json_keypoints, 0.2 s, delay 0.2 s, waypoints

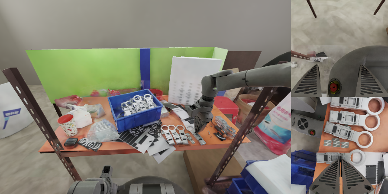R 412 -298 27, 1 0 -100, 96 28 1, 4. L 215 224 -228, 41 0 -91, 0 -100 0, 119. Base. Camera -121 24 588, 87 1 -50, 0 -100 -1
{"right": {"points": [411.5, -298.4, 146.9, 400.8, -301.8, 26.9, 423.8, -295.1, 27.0]}, "left": {"points": [165.2, 223.7, -118.5, 214.7, 154.4, -227.9, 214.9, 293.2, -227.7]}, "base": [0.0, 0.0, 0.000]}

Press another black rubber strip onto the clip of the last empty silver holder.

{"right": {"points": [410.2, -296.9, 139.8, 400.9, -300.1, 19.8, 420.2, -294.7, 19.8]}, "left": {"points": [165.7, 223.7, -119.2, 214.9, 154.4, -228.7, 215.2, 293.2, -228.4]}}
